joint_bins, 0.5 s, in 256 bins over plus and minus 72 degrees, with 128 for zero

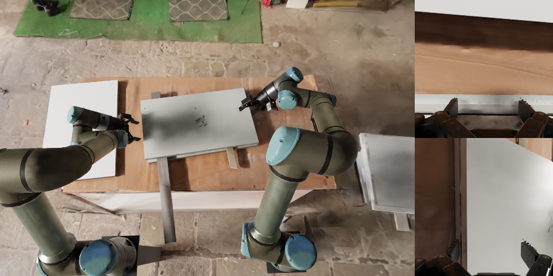R joints 75 -56 88 -107 -58 -27, 654 -236 58, -9 58 -81, -11 80 58, 87. L joints 91 -59 114 -151 -134 80, 565 301 34, 10 -69 -71, 99 14 0, 88. Camera 7 -13 1176, 41 -2 -91, -3 -100 1

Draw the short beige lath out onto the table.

128 123 123 138 128 128 253 129 119 126 140 128 129 255
